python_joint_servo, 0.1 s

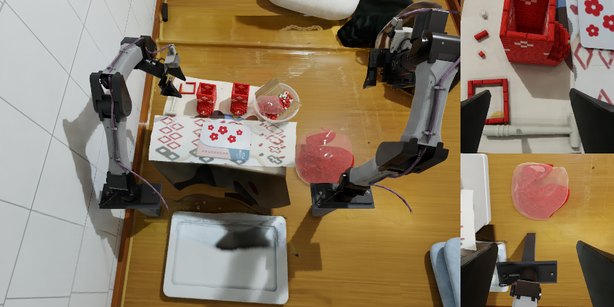R joints -12 85 110 -88 -6 -9, 271 -445 304, 47 1 -89, -1 -100 -2, 87. L joints -7 135 117 -77 60 89, 424 222 97, -14 -86 -50, -99 11 9, 87. Camera -240 6 991, 38 2 -92, 0 -100 -2
right.servo_j([-0.209, 1.486, 1.926, -1.535, -0.102, -0.165])
right.gripper.move(0.087)
left.servo_j([-0.114, 2.349, 2.036, -1.338, 1.048, 1.560])
left.gripper.move(0.087)

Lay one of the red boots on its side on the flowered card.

left.servo_j([-0.132, 2.409, 2.111, -1.392, 1.102, 1.677])
